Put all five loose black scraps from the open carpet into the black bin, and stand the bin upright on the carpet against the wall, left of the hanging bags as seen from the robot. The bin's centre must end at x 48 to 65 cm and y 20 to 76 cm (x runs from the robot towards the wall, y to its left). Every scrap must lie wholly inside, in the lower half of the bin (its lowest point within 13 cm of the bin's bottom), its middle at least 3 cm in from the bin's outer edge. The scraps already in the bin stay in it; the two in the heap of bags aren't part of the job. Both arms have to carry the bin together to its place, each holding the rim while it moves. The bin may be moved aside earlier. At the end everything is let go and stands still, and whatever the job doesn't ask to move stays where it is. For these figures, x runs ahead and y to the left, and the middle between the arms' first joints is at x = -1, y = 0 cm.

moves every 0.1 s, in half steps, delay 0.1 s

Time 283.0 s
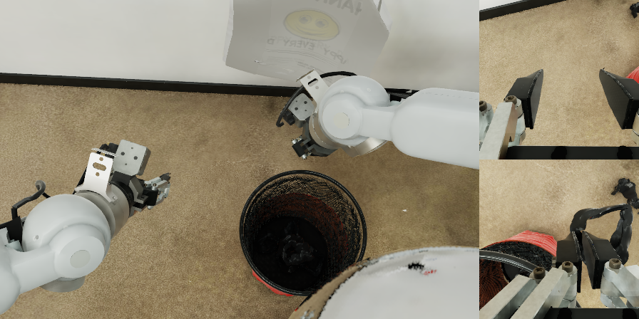C570 R530727339488598518582499557011e613616292 L462704322518582555595500469055e376609239

R485452441498494498490e491428511
R496476466500494496490
R499490490
R500496502
R500496504
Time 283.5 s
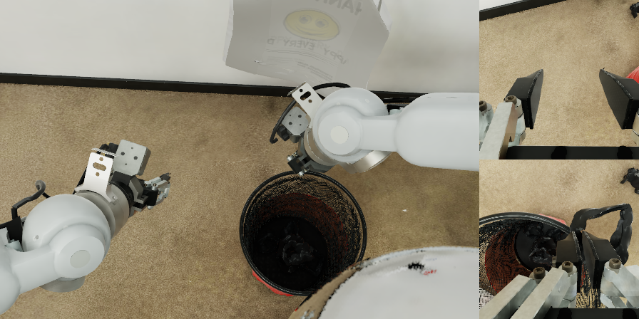C570 R528720329490598517580498560011e613606293 L462704322518582555595500469055e376609239

R500496504
R500496504
R500496504
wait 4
R495500476496512504490
R487498451492522506490
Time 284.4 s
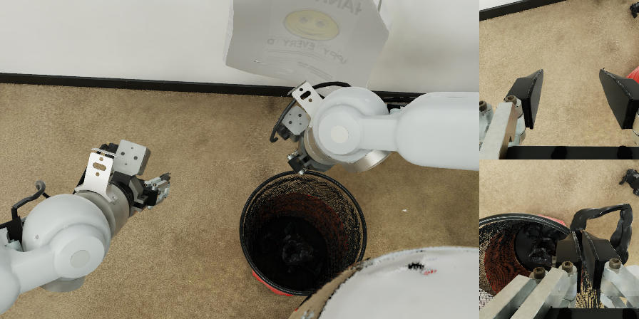C570 R528719329490598517581499558011e613606293 L462704322518582555595500469055e376609239

R482506433490524507490e494492502
R482514433488524507490e492496504
R489526443488524505490
R489538451488528505490
R489550453488528505490
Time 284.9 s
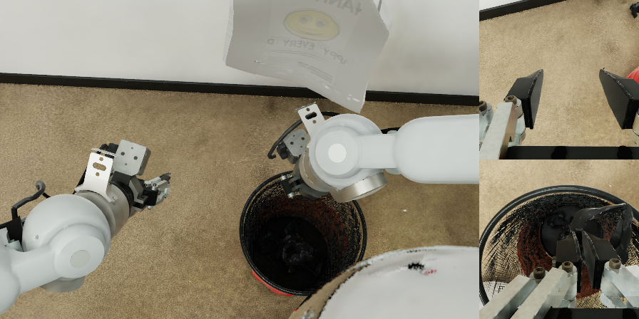C570 R525722316487599512593508537011e613607293 L462704322518582555595500469055e376609239

R488554457488526507490
R490558462488526507490
R490562468488528507490e505572486
R490564470488528505490e507578482
R492564470490528505490
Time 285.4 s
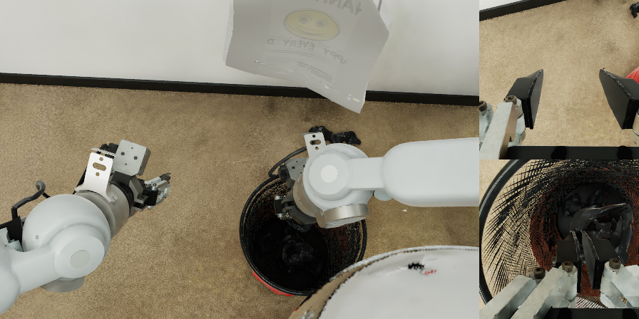C570 R522736307484599506598515512011e613620292 L462704322518582555595500469055e376609239

R490562472490528505490
R490564472490528505490
R491566474492528504490e502574470
R492566472492528504490e506578462
R492566468490528505490
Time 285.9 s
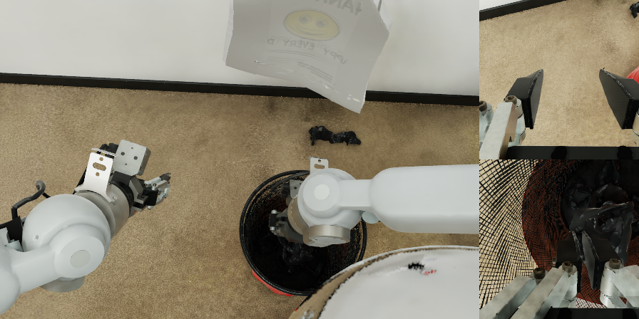C570 R520751301481598503597519486011e612636287 L462704322518582555595500469055e376609239

R492564472492528504490
R490576470494534504490
R490590462492536504490e493586444
R492596466492524502490e489584445
R495594478496514502490
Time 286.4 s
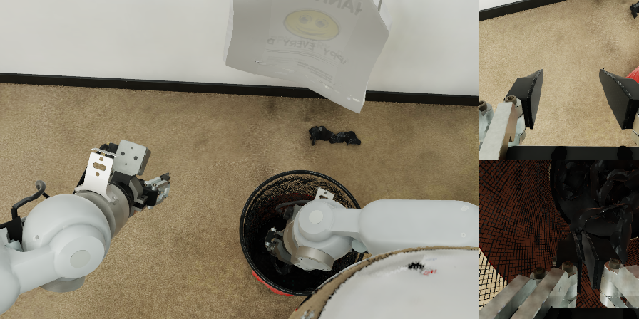C570 R517770294478598503589521460010e611652278 L462704322518582555595500469055e376609239

R498572494500506502490
R504558496
R504532498498500498520
R502514496498500498520e495512490
R504506496500500498518e501508490
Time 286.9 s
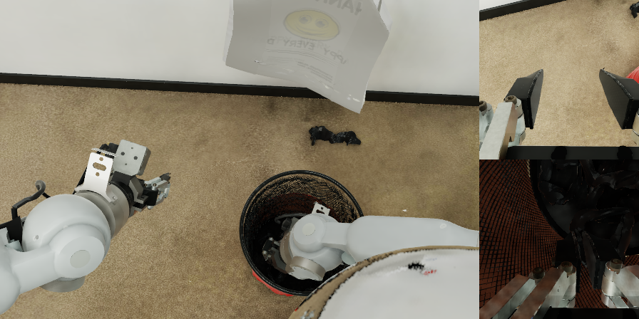C570 R517783292478597503587522456018e607661273 L462704322518582555595500469055e376609239

R500502496500500500506
hold
hold
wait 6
R508472502
R516446503
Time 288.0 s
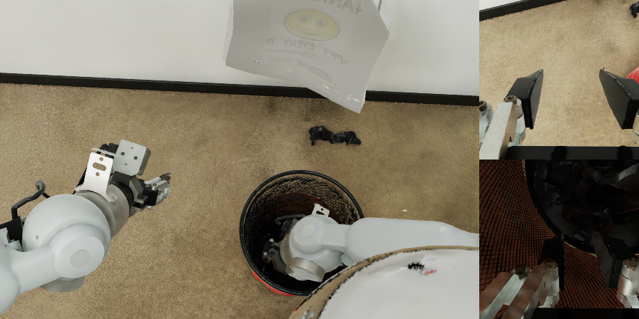C570 R517783291478598503587521456029e608661272 L462704322518582555595500469055e376609239

R519412515
R517392519500498500500
R518380533506492498500e546458495
R516378543512488497500e540460496
R517380547514486495540
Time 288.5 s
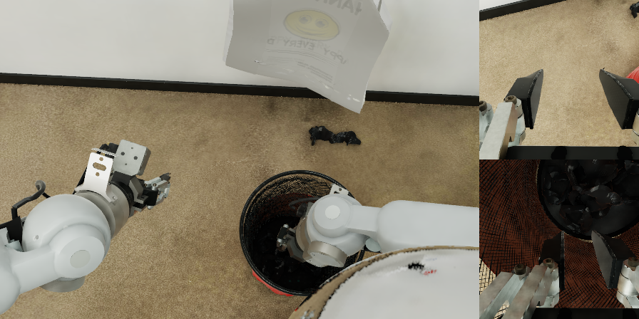C570 R524760296481598504589519459029e618651273 L462704322518582555595500469055e376609239

R519382555518484493540
R522384563522484493540
R525388563524484491539e524456505
R526398565524484491527e520460503
R524408565524484493516
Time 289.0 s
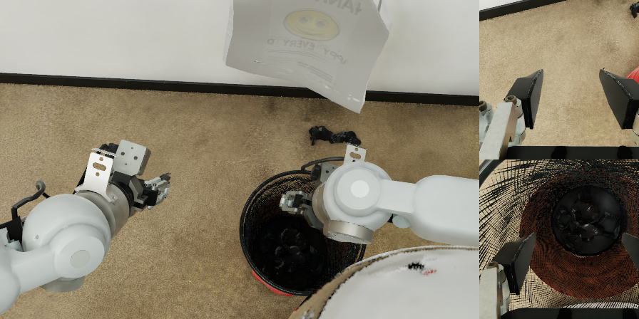C570 R531732310487598518595517474087e625639275 L462704322518582555595500469055e376609239

R529432562522486493505
R531450558520488493500
R533478556518490495500
R535498558518490497500
R545526562518490497500
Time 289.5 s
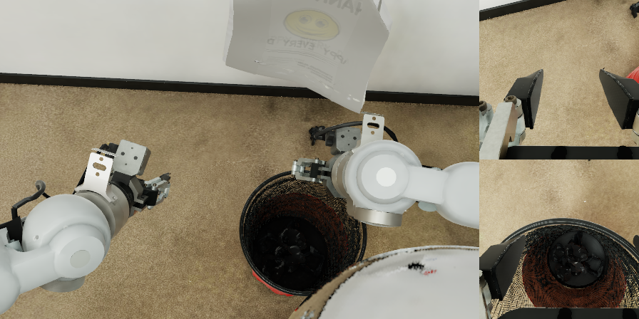C570 R538720325489593534598516489097e630631273 L462704322518582555595500469055e376609239

R552540567518490497500
R560566565518486495500
R564584565520482495500
R569600554520478495500e514528465
R571606550520478495500e508534469
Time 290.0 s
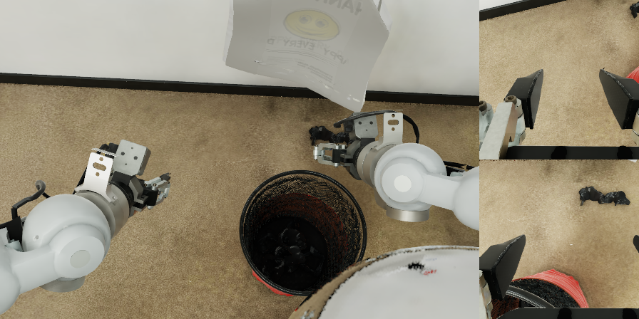C570 R549732343484585550599514508097e634632268 L462704322518582555595500469055e376609239

R568614540520476491500
R566616538523472489500
R562622531525466487500
R566624526527464484500
R563616519525464483500e470562494
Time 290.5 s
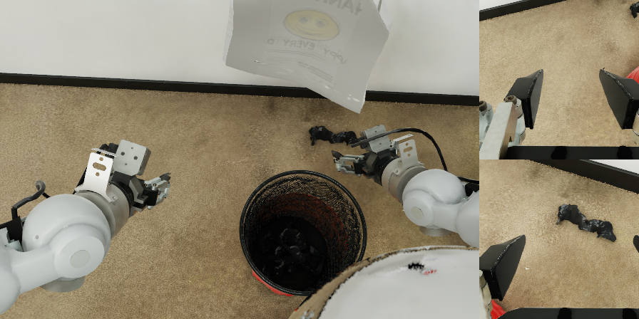C570 R562758354472573563592502538097e633641264 L462704322518582555595500469055e376609239

R561606517523466481500e464564494
R553582515517476485500
R543562512513480487500
R527532509508490494500
R514514503
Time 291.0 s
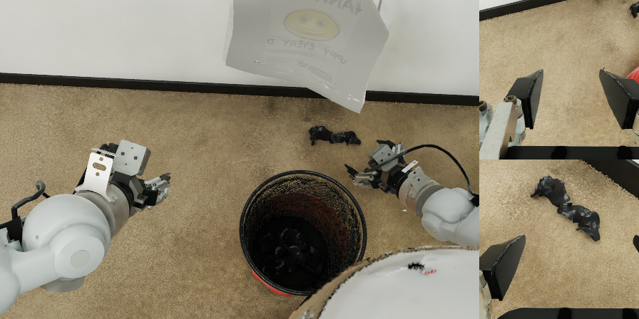C570 R572778357464566566579484559097e625653264 L462704322518582555595500469055e376609239

R502502502
hold
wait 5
R489516517
R480532535
R475542547
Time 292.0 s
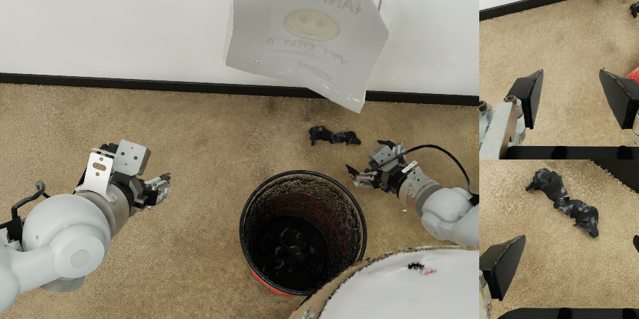C570 R571781359463566566579484560097e621656266 L462704322518582555595500469055e376609239

R487546553
R491546553
R493544550
R500534540
R510526530
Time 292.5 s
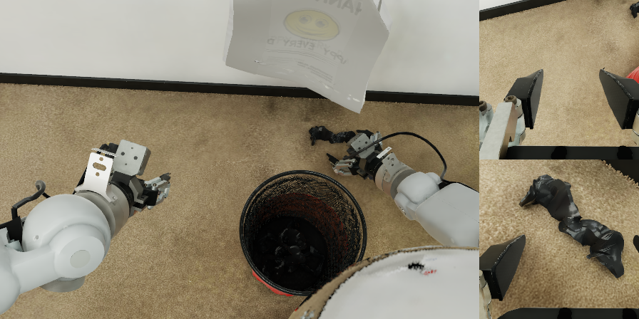C570 R563792370462565566578485560097e602667271 L462704322518582555595500469055e376609239

R517514517500502496489
R513506509500502496489
R508500504500502498480
R506500500500502500486
R506502498500500500480
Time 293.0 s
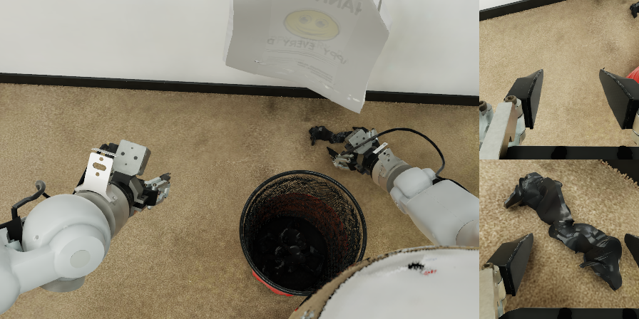C570 R563794373464565566579483559081e594670272 L462704322518582555595500469055e376609239

R506502498500500498486
R506502498500500498480
R502502496498500500486
R504502498498500500491
R502502500500500500495
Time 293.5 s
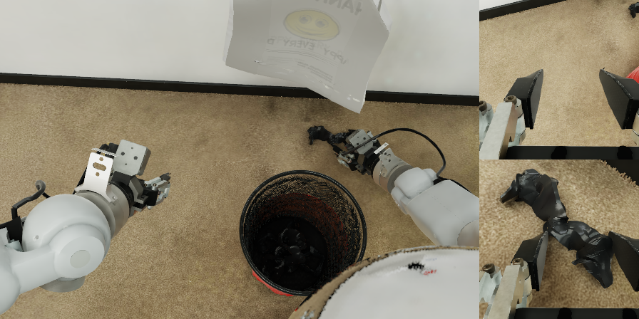C570 R564794373464566566579483559057e594670272 L462704322518582555595500469055e376609239

hold
hold
hold
hold
R500502498500500500488
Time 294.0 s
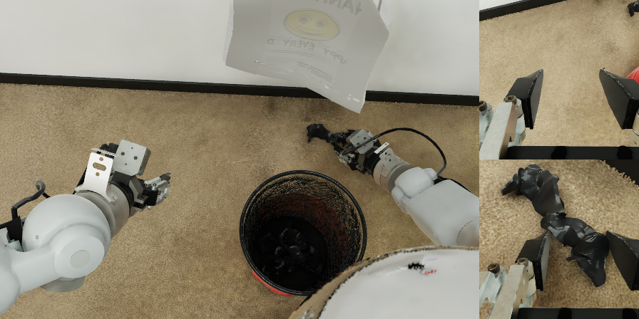C570 R564794374464566566579483559054e594671272 L462704322518582555595500469055e376609239

R500502498500500500488
R498502500500500500480
R498502502500500500486
R498504502500500500480
R498504502500500500483
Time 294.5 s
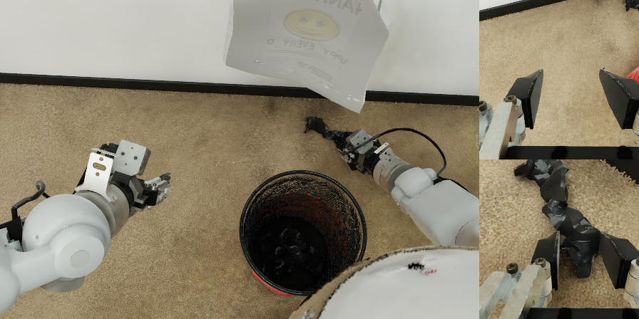C570 R564794374464566566579483559035e593671272 L462704322518582555595500469055e376609239

R496504500500500500468
R498502498500500500470
R498502496500500500470
R498502496500500500471
R498502496
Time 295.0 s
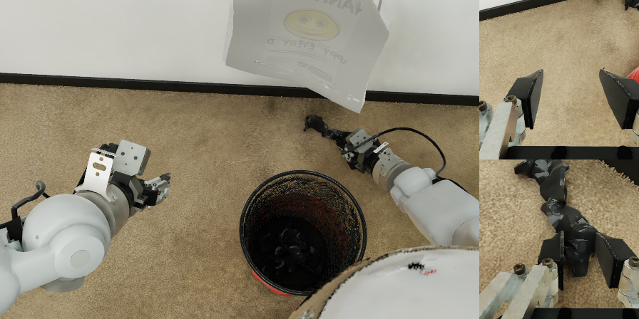C570 R564794374464565567579483559030e593671272 L462704322518582555595500469055e376609239

R498502498
R498502498
hold
R498502498
R498502498
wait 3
R497486488500498502490
R497470478
R486444461502490508490
R461420452507484516490
R455398448503480518490
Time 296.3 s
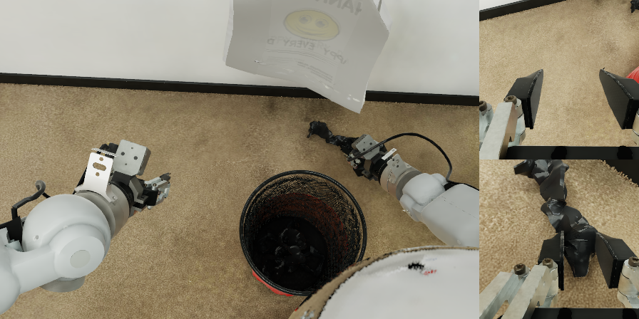C570 R565789367461565566577484562030e607664270 L462704322518582555595500469055e376609239

R451382447497478520490
R450364461493480518490e595420473
R450364461489482517490e582424467
R448358467491484517490
R452358469491484515490
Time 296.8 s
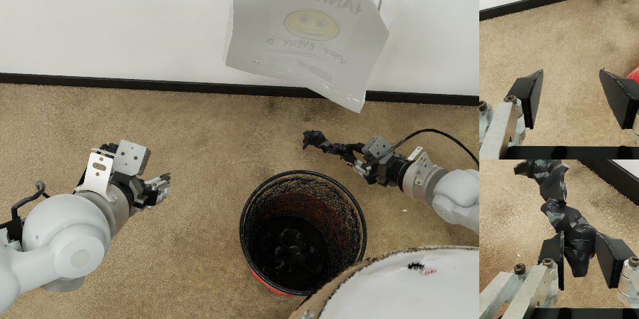C570 R558762353443563552567499574030e630646263 L462704322518582555595500469055e376609239

R456360462491484511490
R456360460490486509490
R455368454492484506490e542446456
R455376450494482504490e534456456
R461400444496480498490
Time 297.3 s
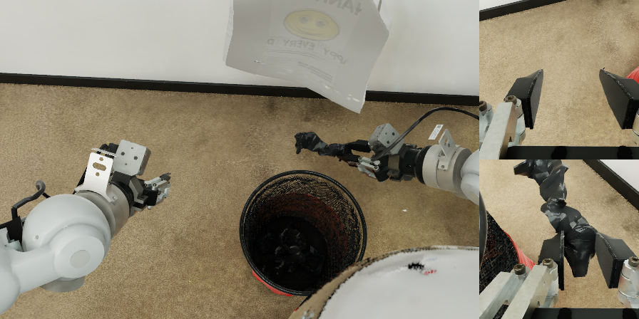C570 R550733340434565537556511582030e643629255 L462704322518582555595500469055e376609239

R463418438496478494490
R464440436497478490490
R468458436497478488490
R478474461500486494490
R490484493
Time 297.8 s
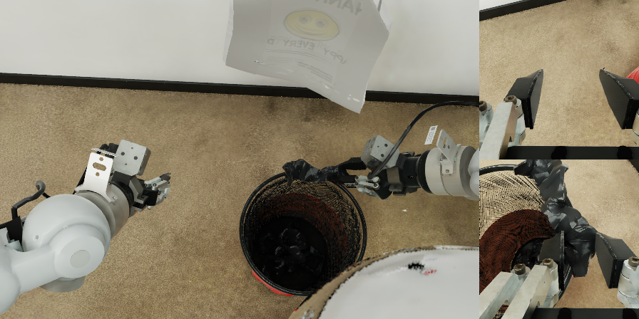C570 R543720324434572521542512590030e647621249 L462704322518582555595500469055e376609239

R498492506
R496492508
R496492508
R498492508
R498494506
R498496504
hold
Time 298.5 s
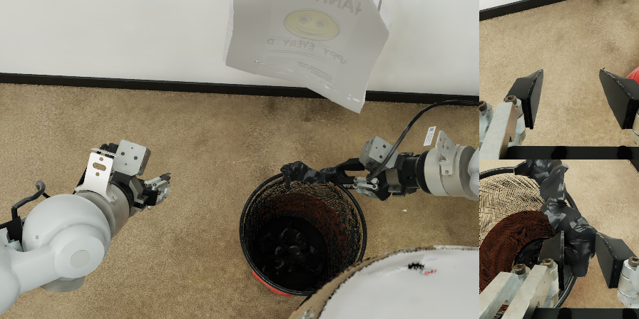C570 R543718323434572521541511590030e647621249 L462704322518582555595500469055e376609239

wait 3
R491502474498494492490
R483506449497488484490
R474520435497486480490
R474534435497488476490
R473558439498488468490
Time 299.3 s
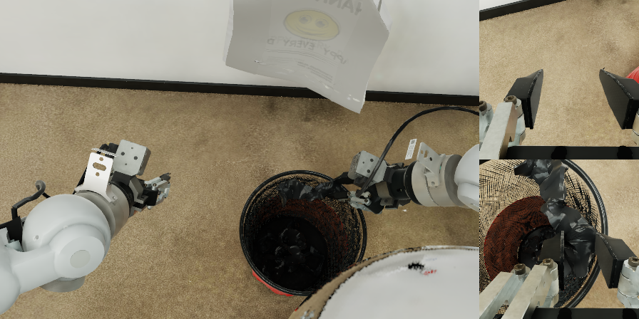C570 R541721315442580516537507593030e646621252 L462704322518582555595500469055e376609239

R471574446500488464490
R473594449500488462490
R481606455502490460490
R488614465504492460490
R503616474506492458490e369490639
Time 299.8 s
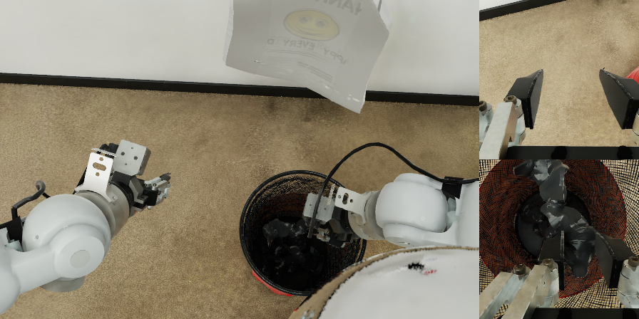C570 R534743304470594514530495595030e632628271 L462704322518582555595500469055e376609239

R511610485506494462490e366508612
R510602491506494464490
R506580498506498472490
R500560494505498480490
R506534496501500490524e453510519
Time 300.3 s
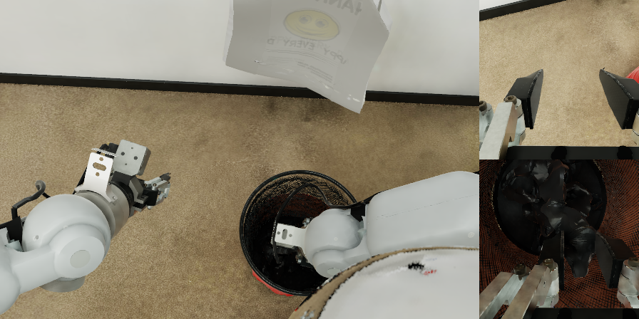C570 R533766301497598519523482596030e604632294 L462704322518582555595500469055e376609239

R506514500500500496524e480500509
R508502504500500498521
R504500502500500498508
hold
hold
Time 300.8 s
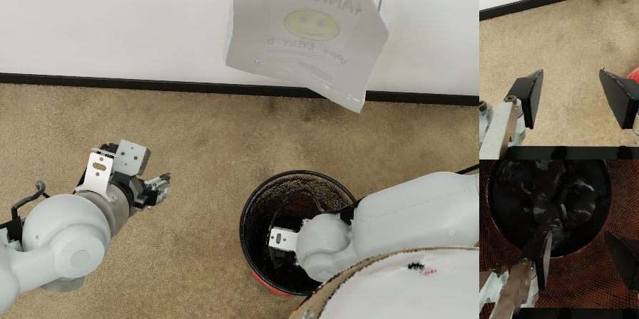C570 R533768301500598519522481596052e599633296 L462704322518582555595500469055e376609240

hold
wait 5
R500472500502504506500 L523510487496496498500
R500444498505510512500 L545520474490492497500
R502418500511524521500 L578530454484490495500
R502408500514534529500e571450476 L589536445482486497500
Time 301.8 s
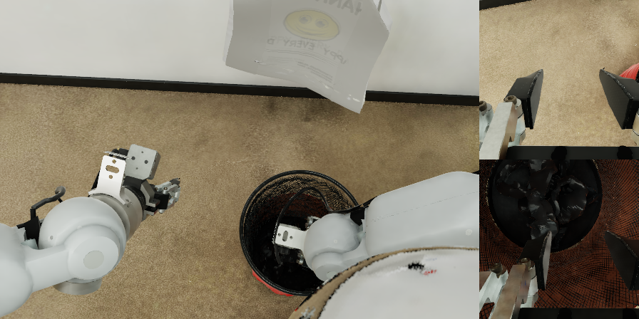C570 R534761302497597523529479593053e605630294 L468707318516584552597498474055e379612247

R506410492516540531500e568452470 L605536436482486497500
R510412495518538529500 L607536434480486495500e572580612
R515420479516540531500 L599532438480488495500e577580596
R515420479518540531500 L587528447482486497500
R516424469516540529500 L568520462488488501500
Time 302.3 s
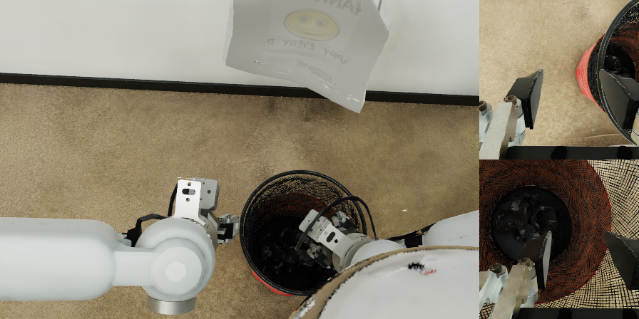C570 R538740303484589543566477572053e624623282 L491716303512592538599492489055e393627273

R518426471514542529500 L552516471490492501500
R521436473512540529500e556518423 L527510484494496500500
R523446475509536526500e548518427 L508504498e513484521
R527462474507534522500 Le507472520
R527468478507534522500 L500500504
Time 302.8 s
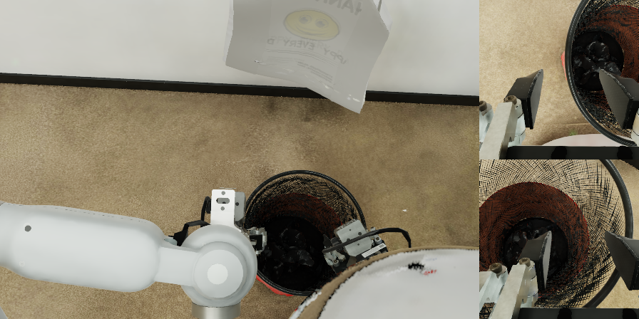C570 R545724298483578560590488541053e637627265 L499719298510594533599491495055e404633283

R533482478505534520500
R535492478503534518500
R535500476503534518500 Le507470518
R533504476503536518500e511532453 Le509464522
R529506474503532514500e506538458 L498498504
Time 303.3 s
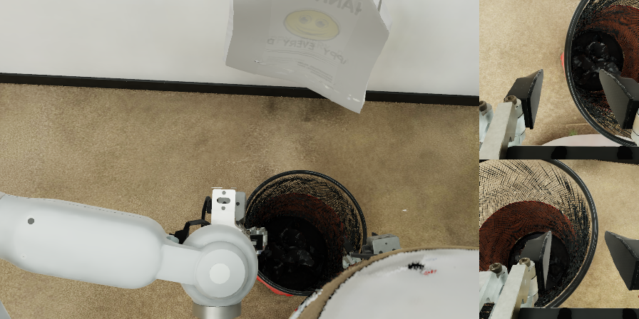C570 R553720294490572569599503511053e642631256 L500719298510594533599491495055e405630286

R525506477503530510500
R513506487500516506500
R500504496e501508490 Le505480512
Le505480510
hold
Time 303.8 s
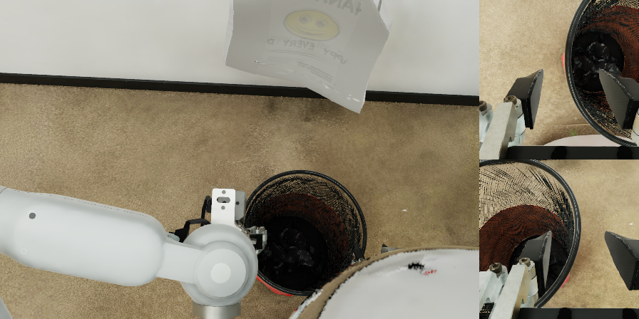C570 R557721291497570571599509495053e642637251 L500719298510594533599491495055e406627287

hold
hold
hold
R501514514 L504520506
R502530528 L507542512
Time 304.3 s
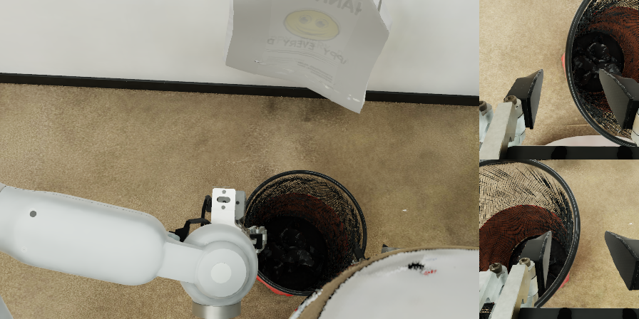C570 R557722291497571571599509495053e642637250 L500719298510594533599491494055e407627288

R502536540 L505554514
R502536544e494516498 L503554516
R500536544e494520494 L503552518
R502538538 L501554518
R501522524500500500460 L498534508500500500460e510504505
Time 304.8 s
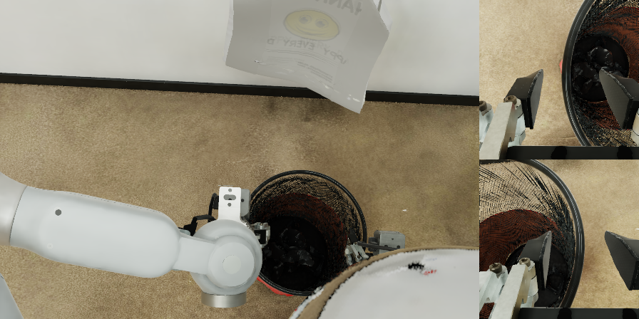C570 R557730300497571571599510495053e641639251 L502731303510594533599491495055e410631289

R501508510500500500460 L496514500500500500460e506496506
R500500502500500500460 L500500500500500500460
R500500502500500500476 L502498500500500500475
R500498500500500500487 L500498500500500500488
R498498500500500500487 L500498502500500500488
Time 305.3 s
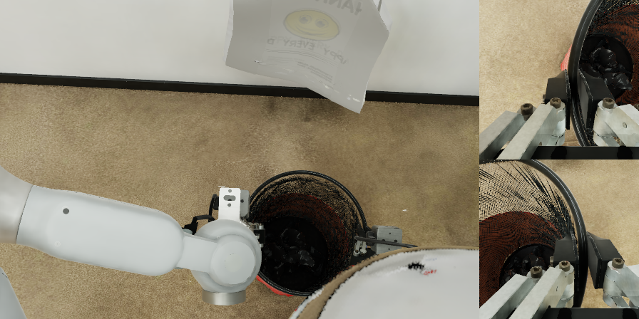C570 R557733302497571571599510495014e640640252 L502734303510594533599491495013e410631290

R500500500500500500487 L500500502500500500488
R500500500
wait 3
R489478513 L489478513
R477456525 L479456523
R462454544 L464456542502496500490
R455470555502498500490 L457472548
R460482546e479518521 L460484540
R461488550504496502490e479522517 L460490544502496500490
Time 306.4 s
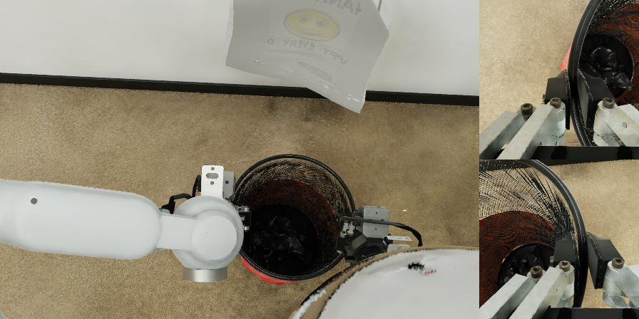C570 R550726310497571570600509496013e636641258 L495727310510594533599491495013e404624286

R455496553 L456496546500494500490
R453496555502496500490 L455498549502494500490
R453494559 L455496553502494500490
R451496559500496502490 L451496555
R453494557e469518526 L455496553502494500490e474496471
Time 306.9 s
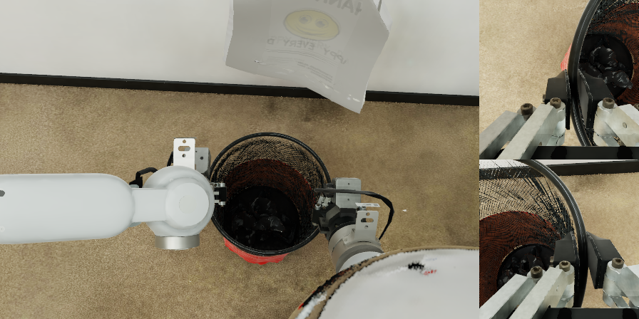C570 R540726322495571570600509499013e629646266 L484727320509594533600492498013e397620280

R453492559502496502490e465520524 L455496553502494500490e476500471
R451498557 L451500551
R453496555502496500490 L453500551502494500490
R453494559 L453496553502494500490
R449494559502496502490 L451496553
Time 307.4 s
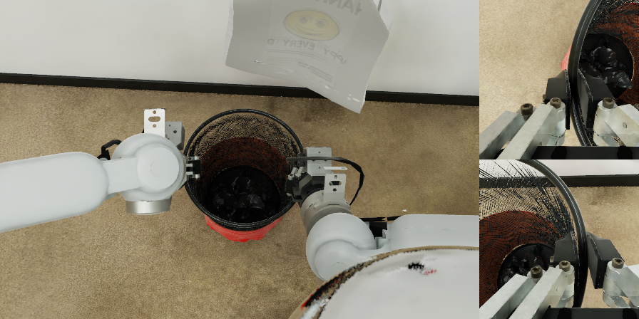C570 R529726335493571570600509502013e620649273 L473727332508594533600492501013e392618275

R451494557 L453496551502494500490
R453494557502496502490 L455496551502494500490
R449494559 L451498553
R451492557502496500490e457516520 L453496553502494500490
R451494559e457516518 L453496553502494500490e493506488
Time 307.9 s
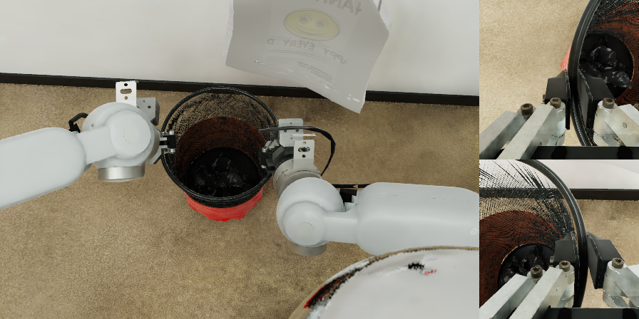C570 R517726348490571570600509505013e610651281 L461727343507594534600492504013e390616272

R449496557502498502490 L451498553502494500490e495508490
R453496553 L453500549502494498490
R453494555500496502490 L455498551
R449494559 L451496553500494500490
R453492559502496502490 L453494553
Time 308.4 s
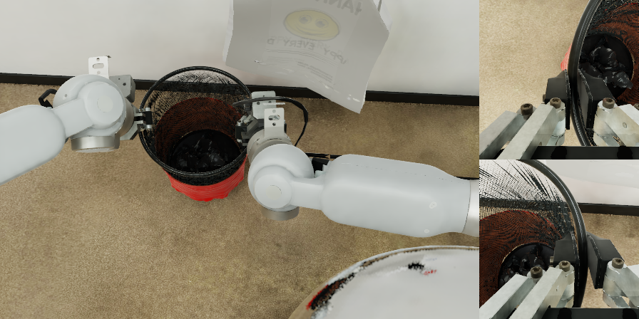C570 R506726361488571569599509508013e599653286 L450727354506594534599491507013e389616271

R453494559 L453496553
R451496559502498500490e447508515 L451498553502496500490
R453494555502498500490e449508511 L455496551502494500490
R461502548 L460502544
R466508540500498502490 L466508538
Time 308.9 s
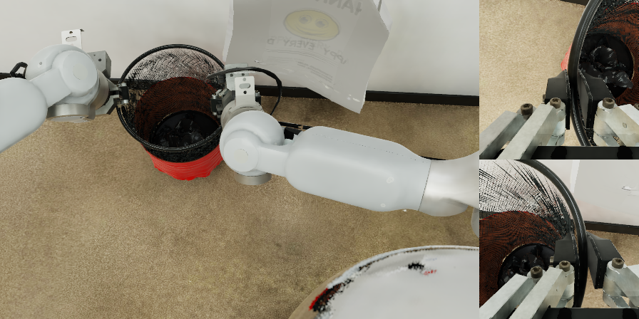C570 R494726374487571569599509510013e586653290 L439727366505594534599491510013e390616273

R472508534 L474510531502496500490
R479508527 L479510525
R485504517 L485508517
R489508511 L491510511e509490514
R490512507 L492514506e509490514
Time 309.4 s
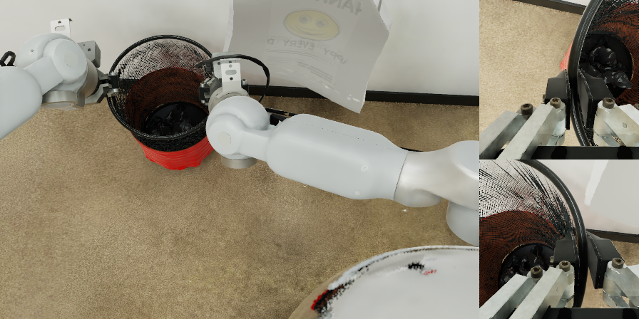C570 R489728381486571569599509511013e579653292 L434729372505594535599491511013e392617275

R490514505 L490514507
R492512504 L492514506
R492512504 L494516506
R492514504 L494516504
R492510502 L494512502
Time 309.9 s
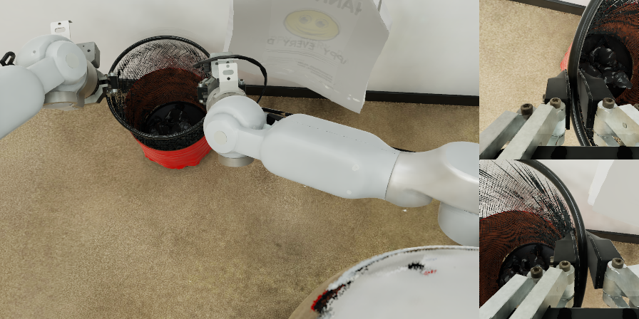C570 R488731382486571569599509511013e576654292 L433732373505594535599491511013e394616277

R494504500 L496506502e506492508
L498504502e504490508
R496500500
R496498500
R496498500
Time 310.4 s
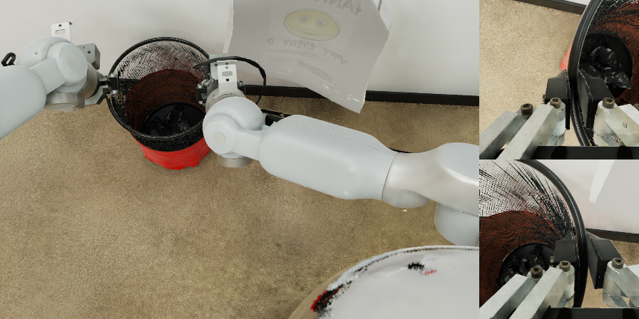C570 R488732383486571569599509511013e575654292 L432733374504594535599491511013e395615278

R496498500
R496498500
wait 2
R498500500500498500528 L498500500500500500528
R498500500500498500528 L498500500500500500528
R502500500500500500523 L502500498500500500523
R506504500500500498508 L504500498498500500507
R506504500 L504502496
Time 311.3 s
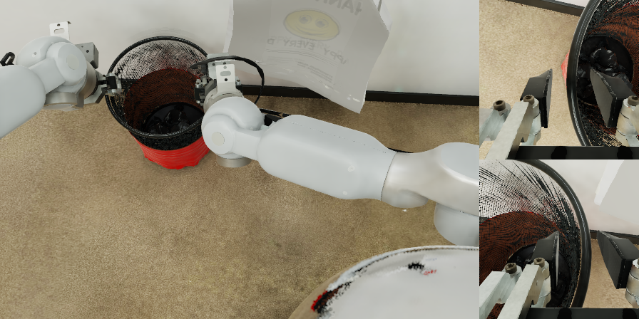C570 R486731383484570569599510512039e575654292 L432733374504594535599491512039e395615278

R506504500 L502500498
R506502500
R504502500
R505482482 L499472488
R506464464 L497444478
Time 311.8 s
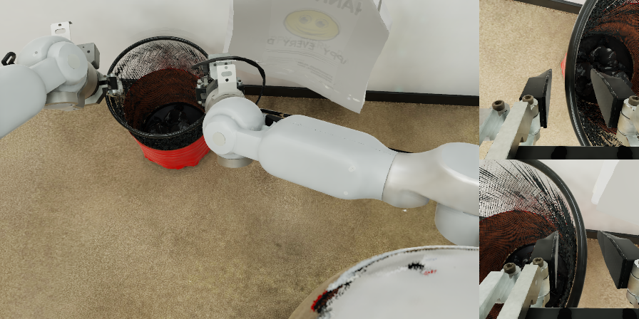C570 R488731382485570569599509512040e577654292 L432733373504594534599492512039e394615278

R505442444500498502515 L499422474502500498516
R504428432500498504515 L502418470502502498516
R508430419500498504511 L496430456502502498511
R509436411e549512477 L489442445
R513448411e545516474 L476454425
